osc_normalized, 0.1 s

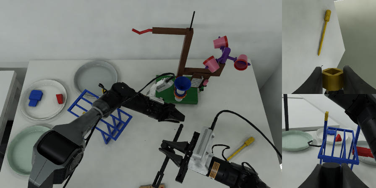R 212 -65 216, 45 88 -12, 89 -44 10, 16. L 334 -120 149, -16 -88 -45, -25 -40 88, 19. Camera -12 5 912, 50 0 -87, 0 -100 0

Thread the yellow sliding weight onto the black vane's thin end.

[0.000, 0.000, 0.000, 0.000, 0.000, 0.000, 0.98, -0.004, 0.006, -0.012, 0.010, -0.004, 0.005, 0.88]
